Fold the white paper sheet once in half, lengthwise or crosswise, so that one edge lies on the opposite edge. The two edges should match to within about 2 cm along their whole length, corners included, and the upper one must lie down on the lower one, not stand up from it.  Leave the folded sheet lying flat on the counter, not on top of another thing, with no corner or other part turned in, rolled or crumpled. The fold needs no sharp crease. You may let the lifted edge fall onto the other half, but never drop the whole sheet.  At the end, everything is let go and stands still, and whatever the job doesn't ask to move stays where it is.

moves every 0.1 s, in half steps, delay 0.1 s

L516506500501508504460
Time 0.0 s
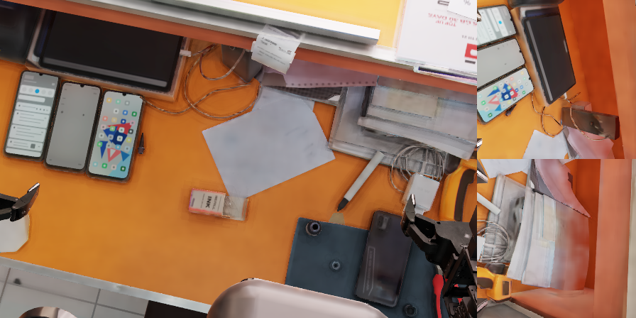C578 R584724283507560580600501490108e575715167 L421723297550558565580498440107e421702183

L532512500501516508460
L548518498502524512460
L556520496504528514460e458466491
L566524497504530516460e451462495
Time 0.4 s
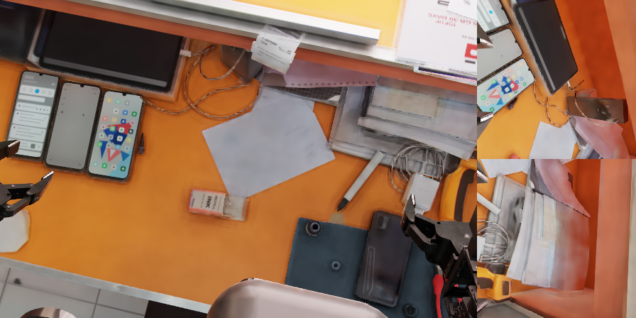C578 R584724283507560580600501490108e575715167 L429726298554560559570506429055e417699183

L570532493501532520468
L578530494503536522484
L582530497505538522495
L587532498505540524500
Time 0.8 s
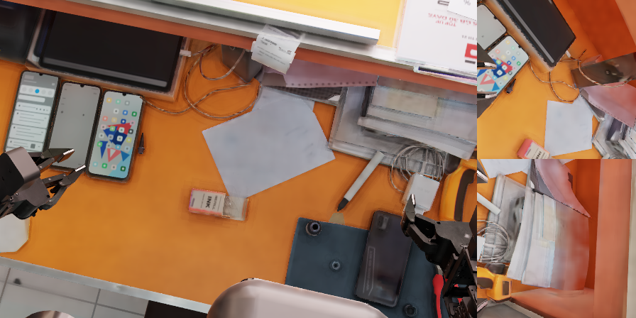C578 R584724283507560580600501490108e575715167 L443732298556568547549518415024e407694187

L587532498507542525500
L589532500508544529500
L587534500506544531500
L587534502508546531500
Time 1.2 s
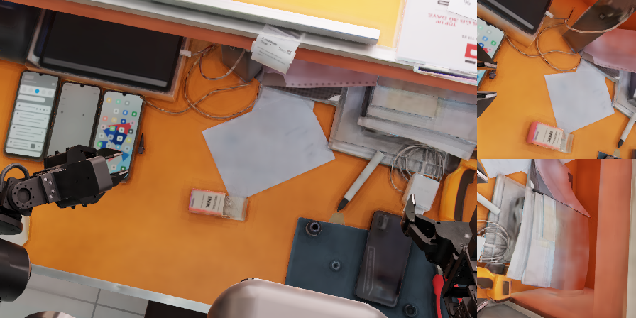C578 R584724283507560580600501490108e575715167 L460739298552578534516531406024e397691202

L583534503509546533500
L575536506507544535500
L573536506507546537500
L566534509507546539500
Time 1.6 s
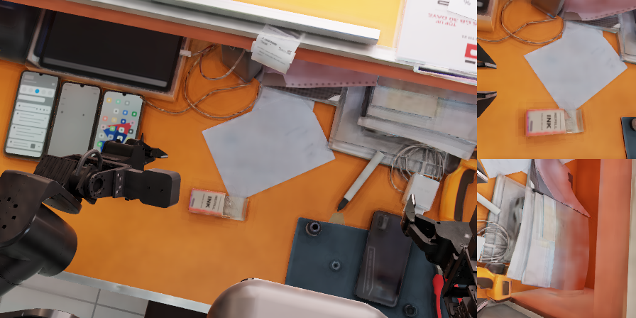C578 R584724283507560580600501490108e575715167 L473746300541588526482535408024e392689225

L562532512507544537500
L557532517509544537500
L553532517507542537500
L543532518505540538500
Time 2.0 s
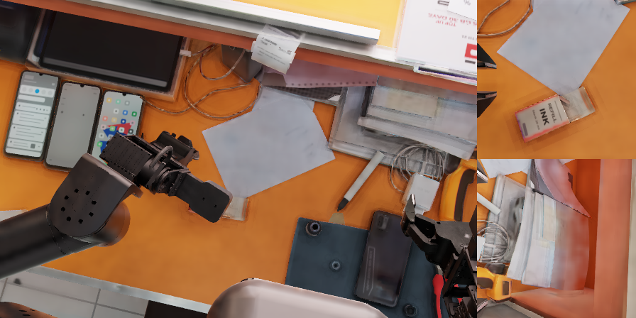C578 R584724283507560580600501490108e575715167 L484753302520596521445529422024e400695246

L539530519505538538500
L529528518505536536500
L524526517505534534500
L517522518504530532500
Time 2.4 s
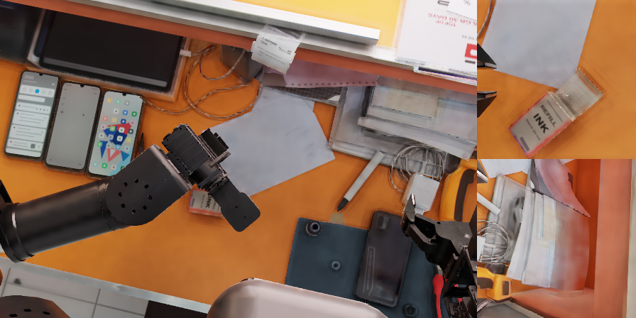C578 R584724283507560580600501490108e575715167 L490760305499598521420512442024e413700257

L516520516502528530500
L510518515502524528500e538492543
L508516511501520524500e532488540
L505506507502512514500
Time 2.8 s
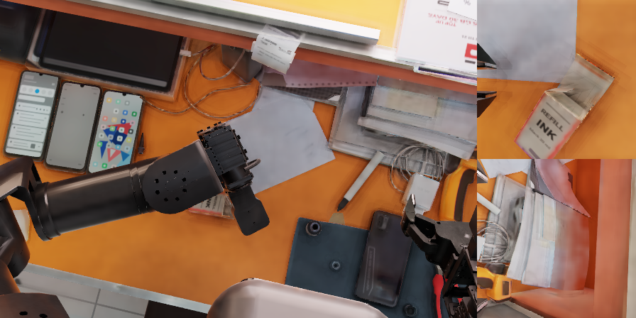C578 R584724283507560580600501490108e575715167 L493764308483596524410494458024e421700265

L504500503
hold
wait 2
L502504500
L504506499498500498500
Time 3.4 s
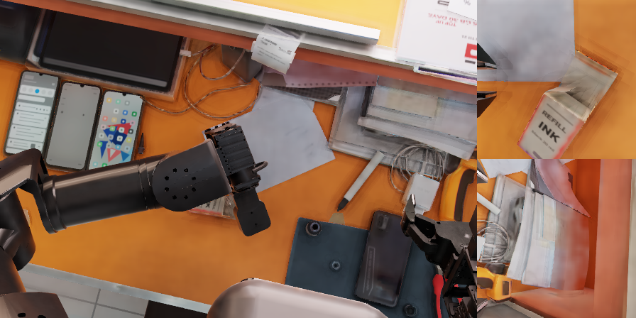C578 R584724283507560580600501490108e575715167 L493764308480595525408491461024e423700267

L502504500
L502504500
L502508500
L502508500e500490512
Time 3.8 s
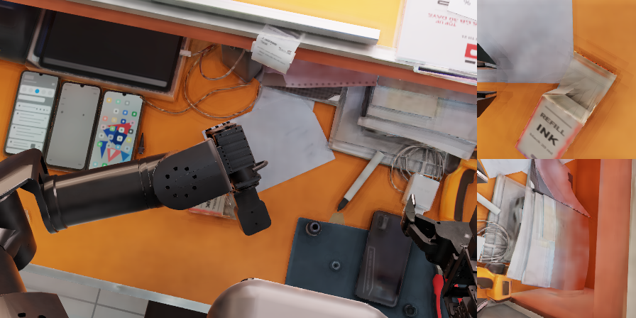C578 R584724283507560580600501490108e575715167 L494765308480595525408491461024e424700267

L500506498e498488514
L496504503
L498506502
L498508500
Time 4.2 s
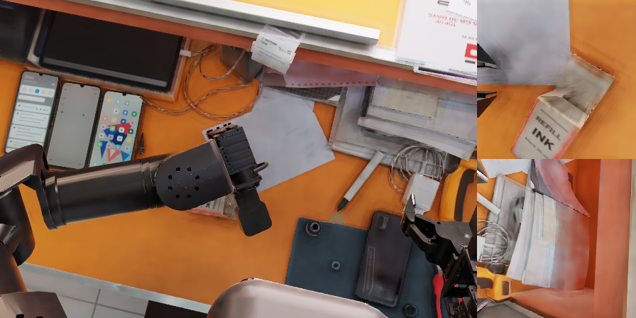C578 R584724283507560580600501490108e575715167 L494767308481595525408491461024e424699269

L500506500
L500506500
L502508500e501492510
L500510498e501490510
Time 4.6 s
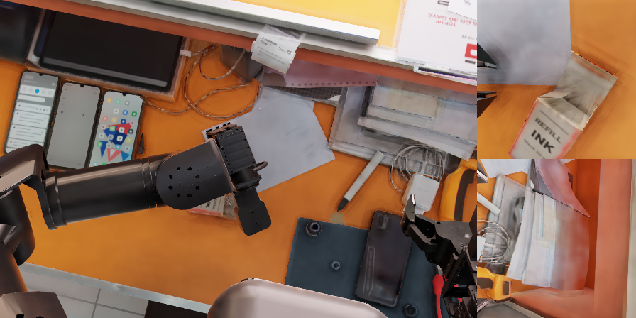C578 R584724283507560580600501490108e575715167 L494768309481595525408491461023e424698269

L500500500
L500500500
hold
hold
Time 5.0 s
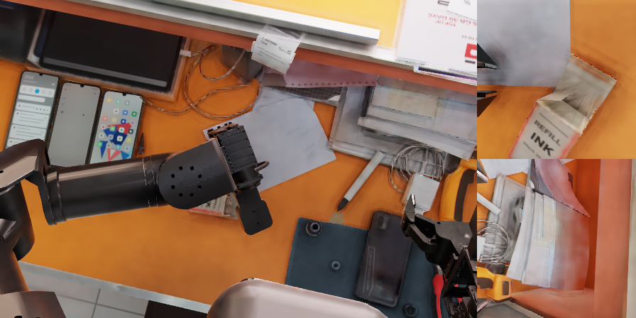C578 R584724283507560580600501490108e575715167 L494768309481595525408492461023e424697270

L500502500500500500478
L500502500500500500478
L498502498500500500488
L500500498500500500493
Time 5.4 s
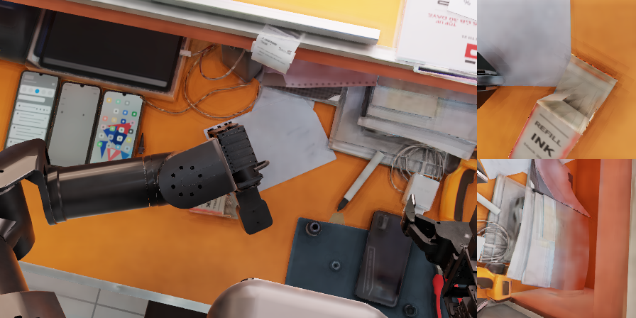C578 R584724283507560580600501490108e575715167 L494768309481595525408492461009e424697271

L500500498500500500493
L500500498500500500493
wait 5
L496500499
L492500497502498502493
L485500494
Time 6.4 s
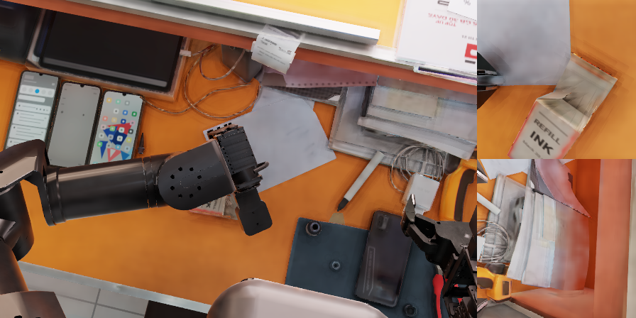C578 R584724283507560580600501490108e575715167 L494768309481595525408492461008e424697270

L483500490
L483500490
L487500492
L494500497e493488507
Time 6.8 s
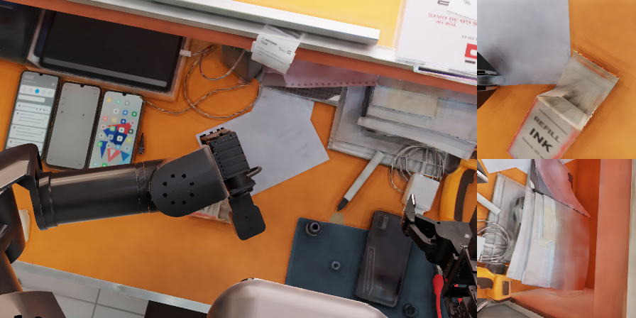C578 R584724283507560580600501490108e575715167 L491768307480595525409491460008e421697269

Le497488510
hold
hold
hold
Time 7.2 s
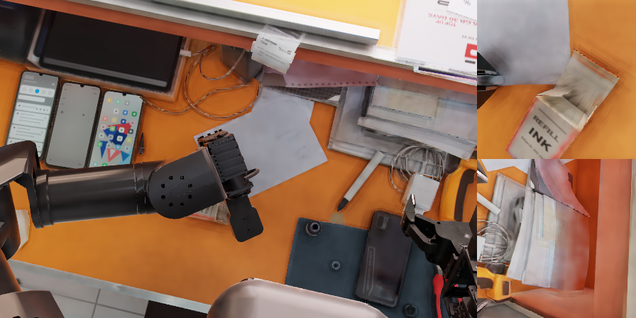C578 R584724283507560580600501490108e575715167 L490768306480595525409491460009e421695270

hold
L502498502500500498515
L502498502500500500515
L500498502500500500512
L502500500
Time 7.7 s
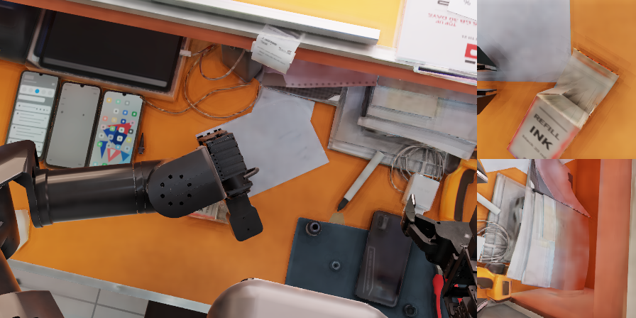C578 R584724283507560580600501490108e575715167 L490767306480595525409491460020e420695270

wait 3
L500496500
L500492500
L504480499
L506470503502500498500
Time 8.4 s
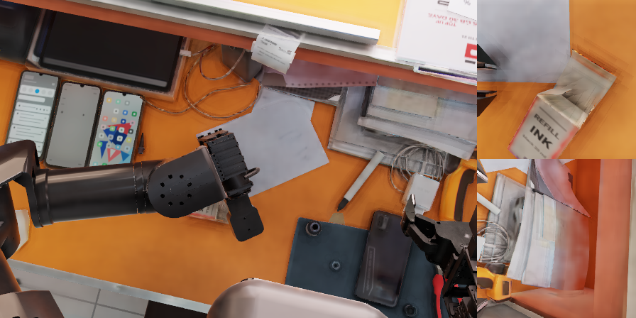C578 R584724283507560580600501490108e575715167 L490766306480595525409491460022e421695270

L521466507503500494500
L531466508503500494500
L552470509503500492500e530494524
L566474511505498491500e542498527
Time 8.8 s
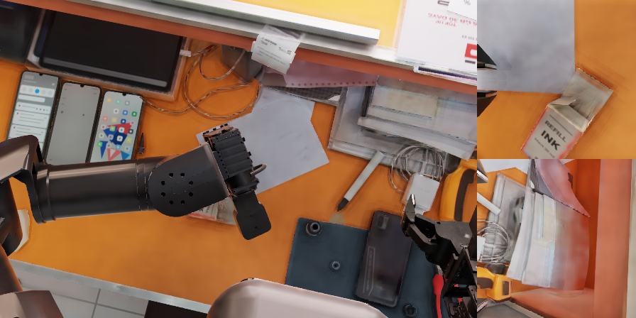C578 R584724283507560580600501490108e575715167 L495760307484595526408495460022e423695272

L579482516505500491500
L589490514505500489500
L593498518505498489500
L595504519505498489500
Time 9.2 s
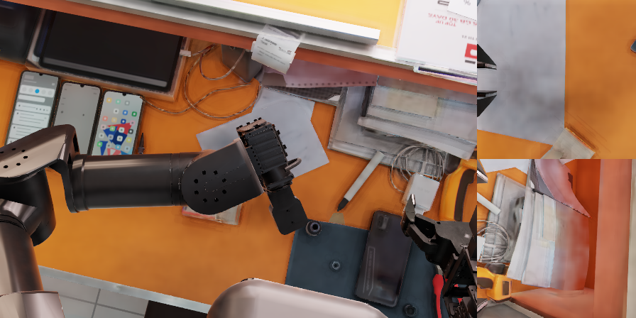C578 R584724283507560580600501490108e575715167 L515757310491595529409504459022e436696276

L590510520505500491500
L586516521505500491500
L571520519503498494500
L559522518503498496500
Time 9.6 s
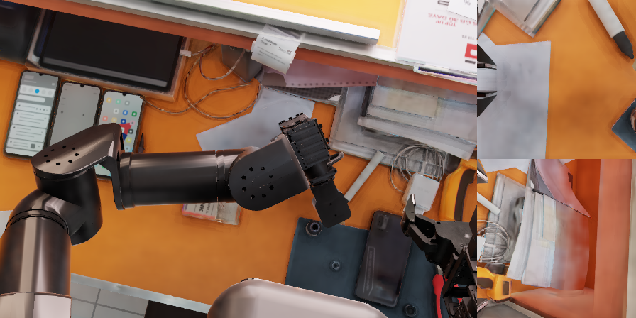C578 R584724283507560580600501490108e575715167 L533760314498595532409512459022e450699277

L545522516
L534522514502500498500e535494505
L517512508e517492506
L501502504
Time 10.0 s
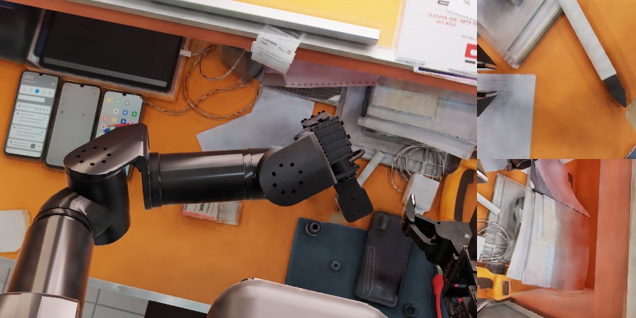C578 R584724283507560580600501490108e575715167 L540764316500594533410514459022e458699277

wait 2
L500502502
L503504504
L504506503
L504504501
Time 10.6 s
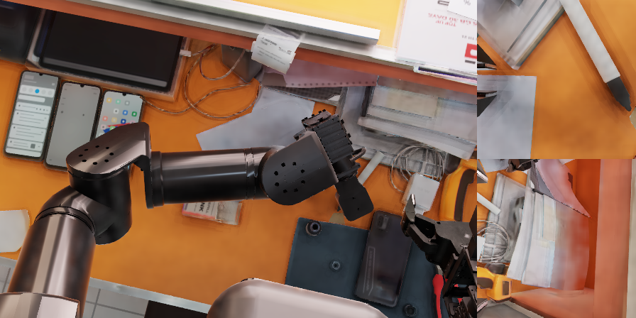C578 R584724283507560580600501490108e575715167 L540765317500594534410514459022e458698277

L502506502
L502508502
L502508500
L502508498
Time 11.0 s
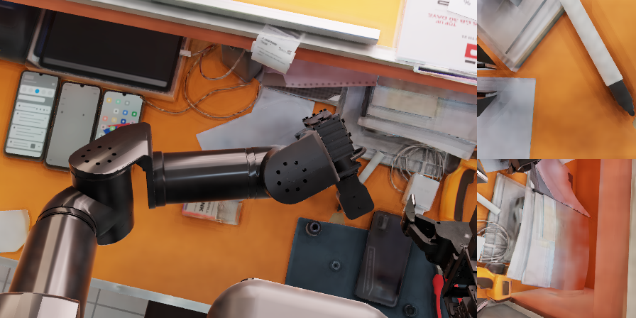C578 R584724283507560580600501490108e575715167 L541766318500594534410514459022e459699277

L502510498
L502510498
L502510498
L500500500
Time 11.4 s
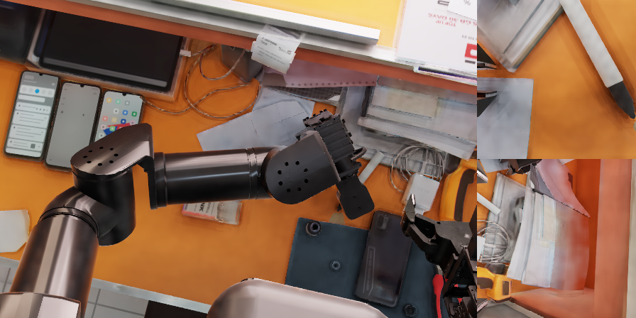C578 R584724283507560580600501490108e575715167 L541766318500594534410515459023e460699277

L500500500
hold
hold
L500502500500500500477
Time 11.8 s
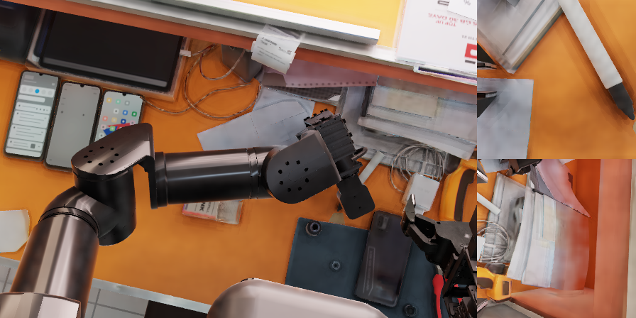C578 R584724283507560580600501490108e575715167 L541766318500594534410514459023e460699277

L500502500500500500477
L500502500500500500488
L498502498500500500493
L500502498500500500493
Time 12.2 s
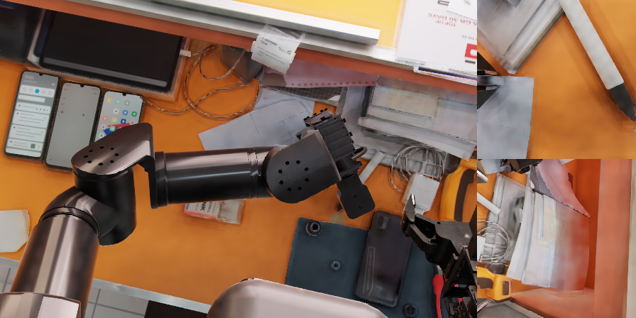C578 R584724283507560580600501490108e575715167 L541766318500594534410515459009e460699277

L500500498500500500493
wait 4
L498484500
L498470500
L496456501
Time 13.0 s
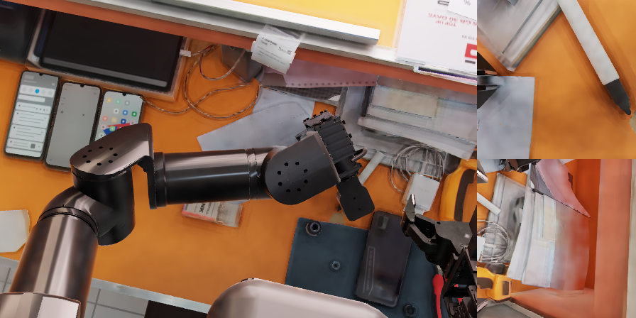C578 R584724283507560580600501490108e575715167 L541765317499594533410514459008e459698277

L492448501
L484444498
L479442495
L472446490
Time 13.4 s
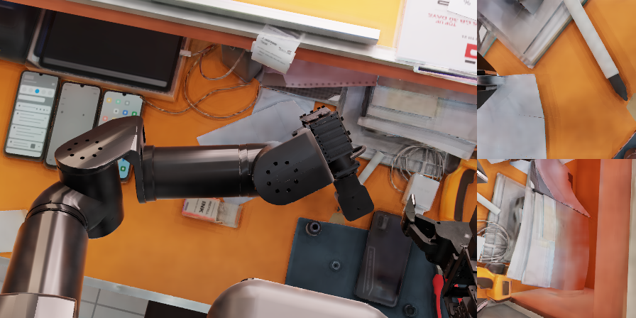C578 R584724283507560580600501490108e575715167 L538756316499594533410514459008e454696279

L468448488e460476519
L458454486506500485493e428482508
L451456482515502474493
L442472472516500466493
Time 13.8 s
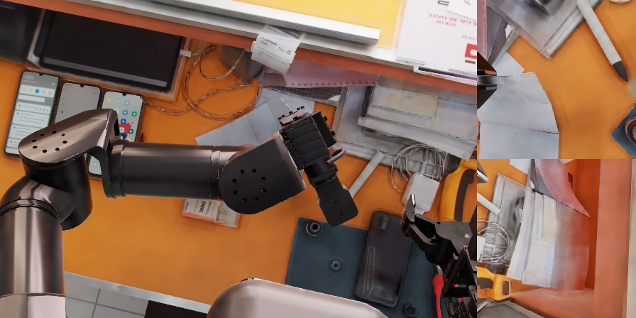C578 R584724283507560580600501490108e575715167 L530746313506593537411522460008e442693280

L443480465517500459493
L437492464517500459493
L435500464515502462493
L435510464512500468493
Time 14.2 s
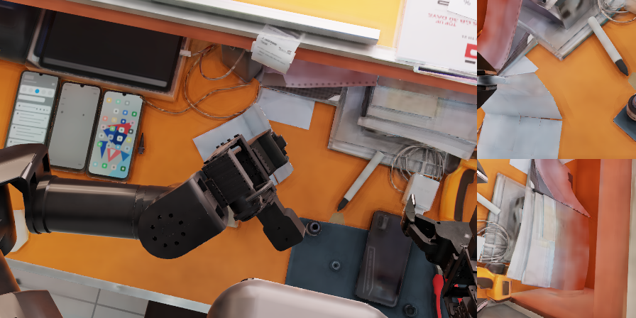C578 R584724283507560580600501490108e575715167 L518742308532581549422552466008e418693269

L437518466510500472493
L441526468504500487493
L441532470
L457528478
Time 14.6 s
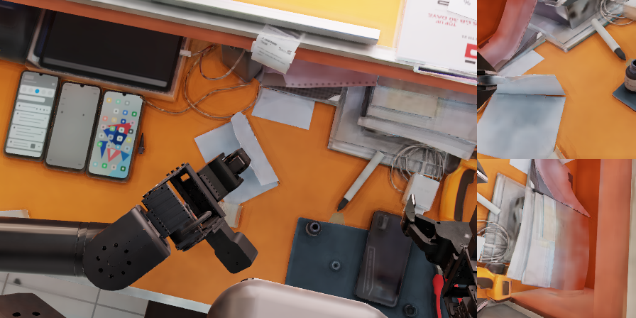C578 R584724283507560580600501490108e575715167 L506745302544572554431566469008e401688258

L457534482
L466536484
L470536488
L479532491
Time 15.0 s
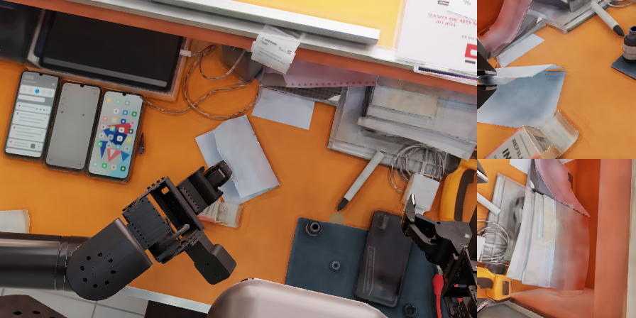C578 R584724283507560580600501490108e575715167 L498752298544572554431566469008e396684254

L481530494
L488524498e496506484
L490520497e496506486
L500506500499498504493
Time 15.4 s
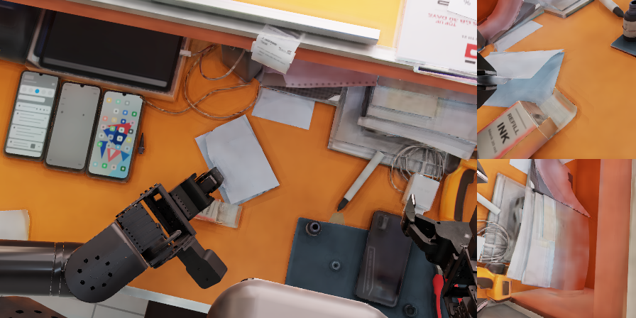C578 R584724283507560580600501490108e575715167 L495757297544572554431565469008e395685252

L506494501495498509493
L523484503493490511493
L535482503494482515493
L552482497494476513493
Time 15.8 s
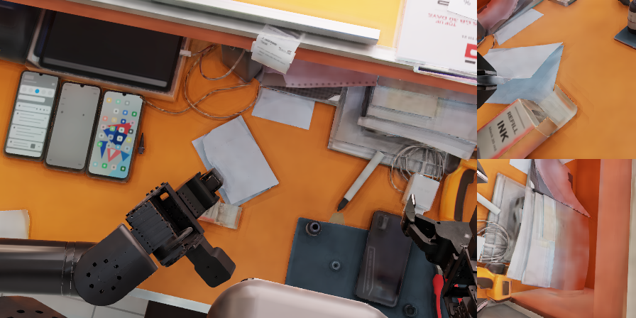C578 R584724283507560580600501490108e575715167 L496757296533578553427557462008e400690253

L554484497492470513493
L552488495493470507493
L546492498495472505493
L532500498496480503493
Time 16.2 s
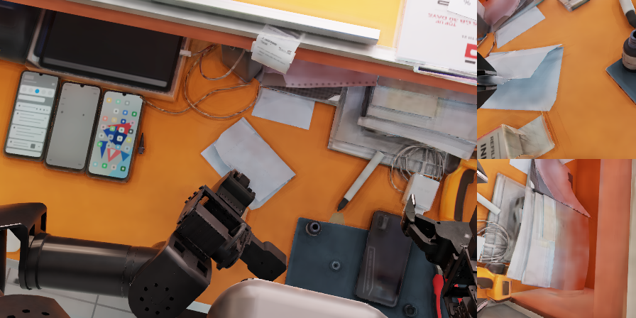C578 R584724283507560580600501490108e575715167 L505754295514584553433548443008e416704255

L527498502500486498493
L511498505500492500493
L506498503e507508489
L501498504e501506490
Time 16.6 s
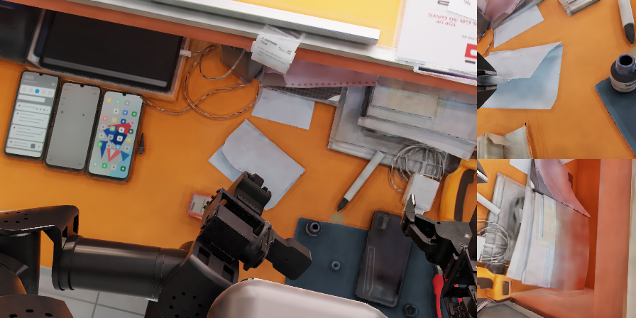C578 R584724283507560580600501490108e575715167 L509754295509584553437546437008e425709255

hold
hold
L503498504
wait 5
L498506498509500493493
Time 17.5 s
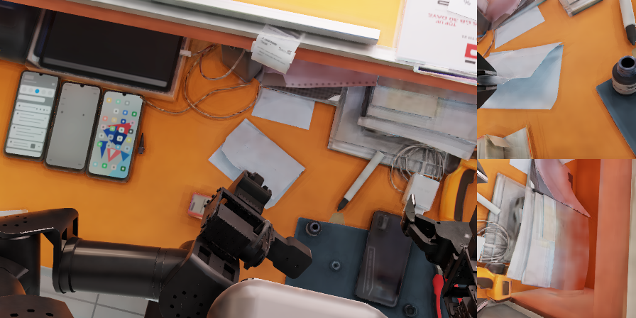C578 R584724283507560580600501490108e575715167 L509754295510584553438547437008e425709253

L497510496516500486493
L490522485513500488493
L490520487511500488493
L491514491507500493525
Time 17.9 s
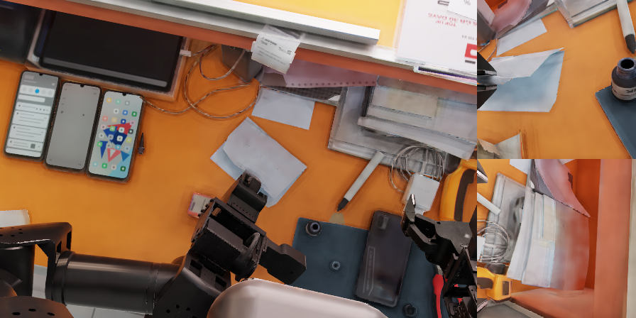C578 R584724283507560580600501490108e575715167 L509755295518576562443559443008e422710250

L491510491502498498525
L488500487503498496519
L481494482505500493505
L468482472509500491500
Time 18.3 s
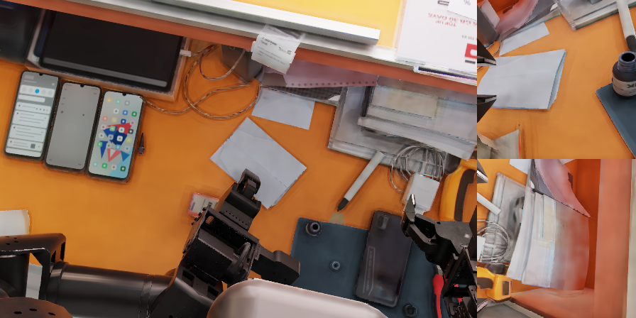C578 R584724283507560580600501490108e575715167 L508756294521573566446564446032e419709246

L460468469514500486500
L443458469512500484500
L430446477512500484500
L424450490512500486500
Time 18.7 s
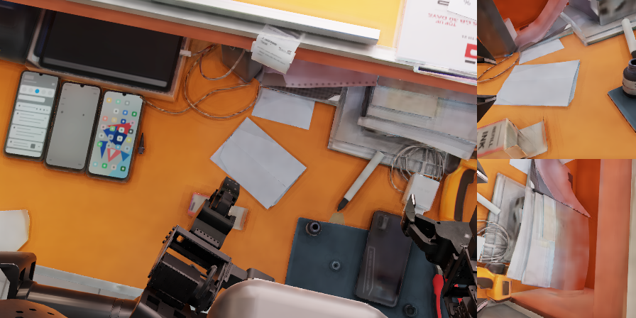C578 R584724283507560580600501490108e575715167 L498747289528562573453575454032e408704242

L421464499511500488500e418424475
L451482498505500495500e451454478
L481498494
hold
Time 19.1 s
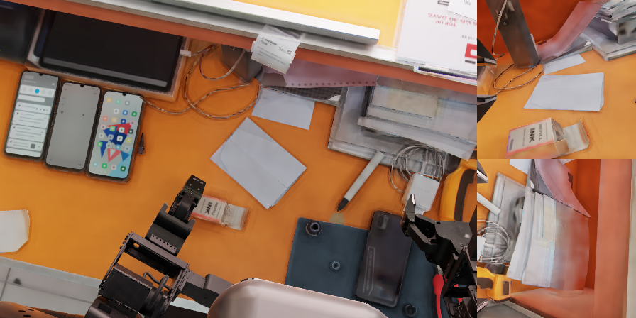C578 R584724283507560580600501490108e575715167 L487741289532555577459581459032e396693238

hold
hold
hold
hold
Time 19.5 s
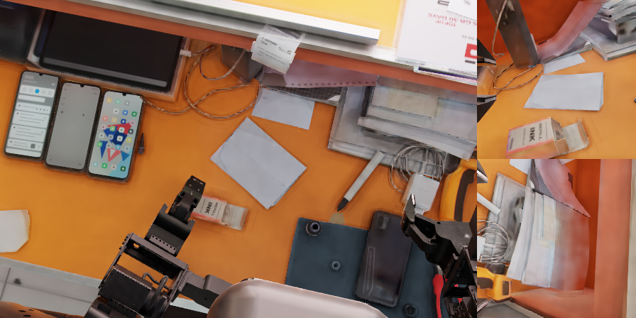C578 R584724283507560580600501490108e575715167 L486741289532555577458581459032e396693238

hold
hold
hold
hold
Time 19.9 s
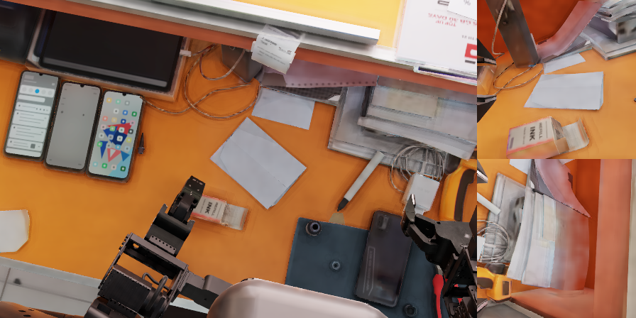C578 R584724283507560580600501490108e575715167 L486741289532555577458581459032e396693238

hold
hold
hold
hold
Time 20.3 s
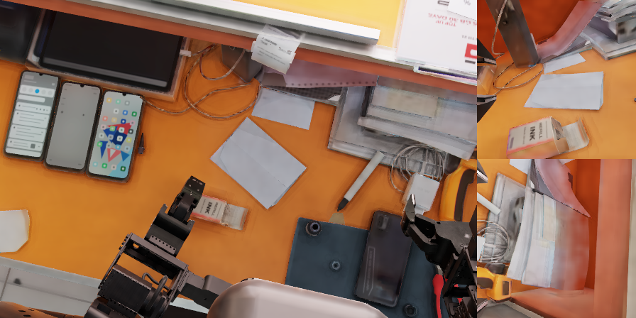C578 R584724283507560580600501490108e575715167 L486741289532555577458581459032e396693238

done
